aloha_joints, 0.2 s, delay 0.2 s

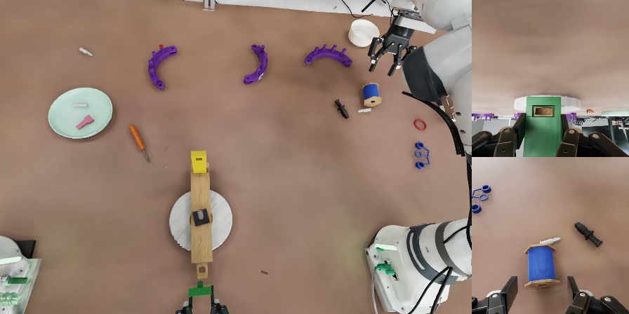R joints 27 67 -60 -67 47 71 163, 578 -586 96, -58 13 -81, 21 98 0, 64. L joints 6 -68 -122 -108 -3 114 61, -74 22 57, 89 4 -46, -4 100 0, 44. Camera -3 7 706, 38 -11 -92, -4 -99 10
[0.113, -1.185, -2.135, -1.887, -0.045, 1.994, 1.065, 0.50, 0.464, 1.176, -1.051, -1.166, 0.812, 1.244, 2.844, 0.73]

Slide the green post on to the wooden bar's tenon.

[0.117, -1.191, -2.132, -1.892, -0.039, 2.004, 1.068, 0.05, 0.464, 1.176, -1.051, -1.166, 0.812, 1.244, 2.844, 0.72]
